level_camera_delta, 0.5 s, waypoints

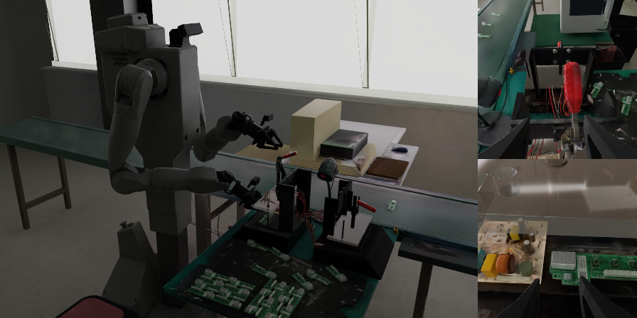R 106 825 1645, 80 44 -41, -46 1 -89, 34. L 161 541 1640, 79 39 -47, -52 1 -86, 46. Camera 931, 0 34 94, 100 0 0

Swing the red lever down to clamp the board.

R472506508499496500499 L510499473500499500499
